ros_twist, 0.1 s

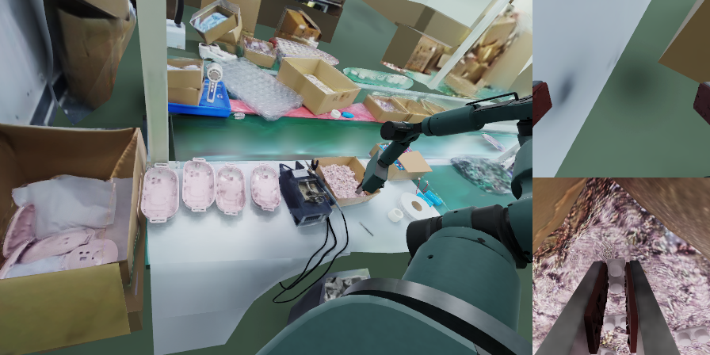R 333 -843 33, 0 -1 -100, -34 94 -1, 9. L 512 397 -186, 55 -1 -84, -1 -100 0, 86. Base. Head -47 55. Camera 290 -38 641, 32 -62 -72, -68 -68 28

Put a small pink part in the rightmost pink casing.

right_twist: {linear: {x: -0.027, y: 0.003, z: 0.051}, angular: {x: 0.01, y: 0.06, z: 0.00}}
right_gripper: {position: 0.000}
left_twist: {linear: {x: 0.000, y: 0.000, z: 0.000}, angular: {x: 0.00, y: 0.00, z: 0.00}}
left_gripper: {position: 0.086}
cmd_vel: {linear: {x: 0.000, y: 0.000}, angular: {z: 0.00}}
head: {pan: 0.00, tilt: 0.00}
